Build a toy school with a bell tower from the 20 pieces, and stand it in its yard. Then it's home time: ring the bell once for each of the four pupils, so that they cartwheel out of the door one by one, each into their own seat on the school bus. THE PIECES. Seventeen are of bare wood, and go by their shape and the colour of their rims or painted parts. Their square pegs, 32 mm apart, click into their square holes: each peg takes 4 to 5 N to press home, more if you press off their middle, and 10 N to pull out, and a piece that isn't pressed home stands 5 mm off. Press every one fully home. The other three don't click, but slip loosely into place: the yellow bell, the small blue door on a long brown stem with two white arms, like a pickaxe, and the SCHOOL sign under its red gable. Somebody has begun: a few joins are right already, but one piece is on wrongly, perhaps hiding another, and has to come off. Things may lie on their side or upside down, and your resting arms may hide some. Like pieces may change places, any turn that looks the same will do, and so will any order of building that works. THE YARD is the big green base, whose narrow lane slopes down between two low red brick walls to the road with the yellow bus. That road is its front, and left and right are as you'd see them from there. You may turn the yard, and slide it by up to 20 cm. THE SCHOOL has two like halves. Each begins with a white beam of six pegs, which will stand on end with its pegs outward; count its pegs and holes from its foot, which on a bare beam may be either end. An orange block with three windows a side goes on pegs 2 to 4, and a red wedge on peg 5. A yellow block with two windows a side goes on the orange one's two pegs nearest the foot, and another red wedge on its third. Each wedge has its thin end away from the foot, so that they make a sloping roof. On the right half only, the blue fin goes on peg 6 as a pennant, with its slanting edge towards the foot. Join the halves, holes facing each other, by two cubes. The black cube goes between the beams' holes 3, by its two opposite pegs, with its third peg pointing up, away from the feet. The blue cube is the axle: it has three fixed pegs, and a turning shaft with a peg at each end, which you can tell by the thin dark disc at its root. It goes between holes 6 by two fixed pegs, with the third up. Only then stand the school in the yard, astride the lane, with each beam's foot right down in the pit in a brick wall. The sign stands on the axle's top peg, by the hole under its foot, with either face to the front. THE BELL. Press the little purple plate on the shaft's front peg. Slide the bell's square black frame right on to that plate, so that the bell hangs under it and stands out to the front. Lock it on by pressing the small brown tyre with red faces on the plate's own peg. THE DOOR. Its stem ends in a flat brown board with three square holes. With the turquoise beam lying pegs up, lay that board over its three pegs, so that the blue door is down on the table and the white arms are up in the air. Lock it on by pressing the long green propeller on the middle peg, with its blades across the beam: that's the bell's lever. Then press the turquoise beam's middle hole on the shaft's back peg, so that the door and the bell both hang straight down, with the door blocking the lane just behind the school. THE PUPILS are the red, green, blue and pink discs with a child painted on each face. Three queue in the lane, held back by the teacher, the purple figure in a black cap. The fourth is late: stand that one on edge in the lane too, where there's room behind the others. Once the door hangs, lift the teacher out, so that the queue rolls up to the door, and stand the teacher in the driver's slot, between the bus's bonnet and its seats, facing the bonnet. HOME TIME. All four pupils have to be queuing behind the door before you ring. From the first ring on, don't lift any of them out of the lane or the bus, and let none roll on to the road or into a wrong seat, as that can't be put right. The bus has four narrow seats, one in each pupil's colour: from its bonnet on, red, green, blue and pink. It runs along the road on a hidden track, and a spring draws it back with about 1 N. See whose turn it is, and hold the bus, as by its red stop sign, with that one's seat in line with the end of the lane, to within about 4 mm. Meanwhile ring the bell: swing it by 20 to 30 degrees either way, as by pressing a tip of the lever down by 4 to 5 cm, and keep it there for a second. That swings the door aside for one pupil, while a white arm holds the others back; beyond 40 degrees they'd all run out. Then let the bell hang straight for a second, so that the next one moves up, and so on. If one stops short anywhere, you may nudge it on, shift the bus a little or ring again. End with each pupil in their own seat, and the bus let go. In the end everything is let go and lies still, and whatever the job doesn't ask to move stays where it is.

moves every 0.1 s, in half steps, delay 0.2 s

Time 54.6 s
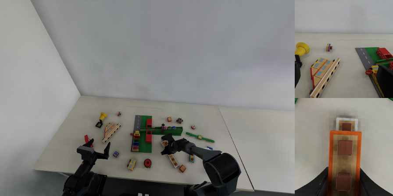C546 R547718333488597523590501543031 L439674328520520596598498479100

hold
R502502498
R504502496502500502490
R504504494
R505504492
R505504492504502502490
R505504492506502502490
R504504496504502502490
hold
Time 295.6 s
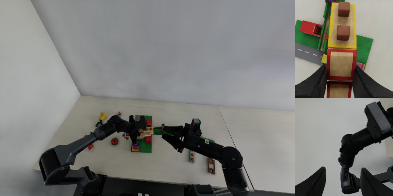C546 R522612312409510541503599484044 L495669342535588532514529405031

L506508526530536530490
L506508528530536530490
L508508528530538532490
L508508528530538532490
L506506528530538532490
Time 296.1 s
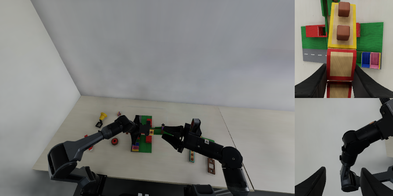C546 R522612312409510541503599484044 L496673344526589537484542411031

L506504528530538532490
L508504528528538534490
L510504527528538534490
L510502527528538534490
L510502525528538534490
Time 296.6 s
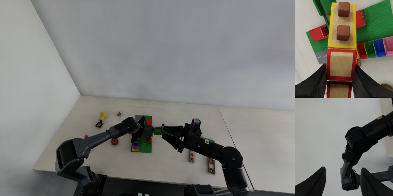C546 R522612312409510541503599484044 L498677348517588543454546424031

L510500527528538534490
L510498527528538534490
L512498527528538534490
L512496527529538536490
L514496527529538536490
